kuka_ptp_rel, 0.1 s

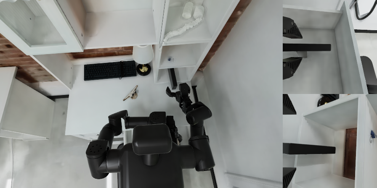R joints 3 -13 -10 -146 -34 82 -11, 483 -236 131, 81 12 -57, 14 -99 -1, 108. L joints -47 2 -90 -97 -29 -1 -76, 101 -216 -15, -32 -32 -89, 2 94 -34, 43. Camera 15 25 1199, 37 -1 -93, -7 -100 -2

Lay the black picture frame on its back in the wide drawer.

L: PTP_REL {A1 0.08, A2 -0.15, A3 -0.16, A4 0.52, A5 -0.10, A6 -0.23, A7 0.31}
L: GRIP(42.3)
